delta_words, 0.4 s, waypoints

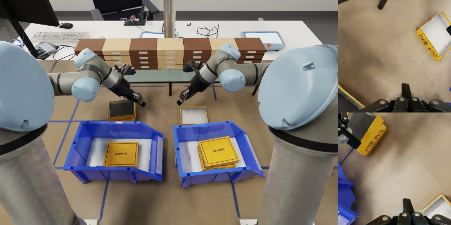R 48 659 582, -58 81 -10, 55 48 68, 0. L -120 659 571, 59 81 0, 65 -48 -59, 0. Camera 759, 0 78 62, 100 0 0

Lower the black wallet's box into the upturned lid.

R left 160 down 3 away 14 tipaway 23 ccw 37 tipright 9 L left 156 down 4 away 1 tipaway 21 cw 31 tipleft 14
